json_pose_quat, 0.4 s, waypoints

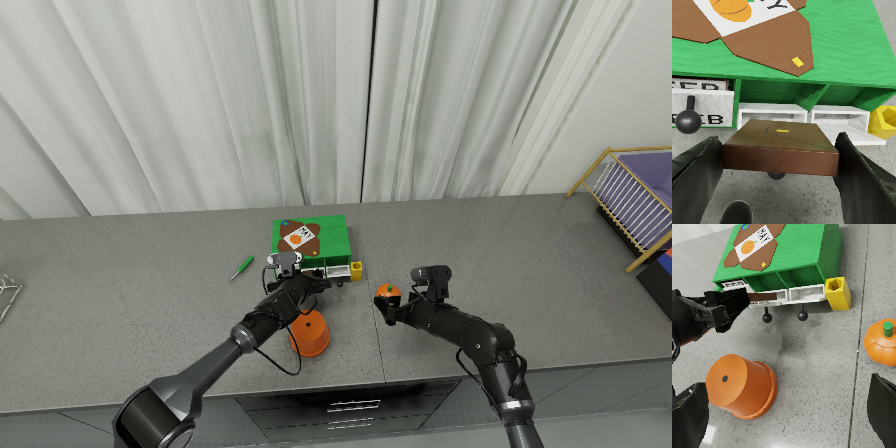R 287 -174 230, 68 48 -56, 25 -86 -44, 85. L 429 18 124, 76 -20 -61, -10 -98 20, 58. Camera -50 -27 854, 66 -4 -75, -7 -100 0
{"right": {"position": [0.287, -0.174, 0.230], "rotation": [0.261, -0.883, -0.026, -0.390], "gripper": 0.085}, "left": {"position": [0.429, 0.018, 0.124], "rotation": [0.110, 0.898, -0.004, 0.426], "gripper": 0.058}}

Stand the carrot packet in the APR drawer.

{"right": {"rotation": [0.260, -0.883, -0.026, -0.391], "gripper": 0.086}, "left": {"position": [0.427, 0.019, 0.113], "rotation": [0.100, 0.898, 0.007, 0.429], "gripper": 0.051}}
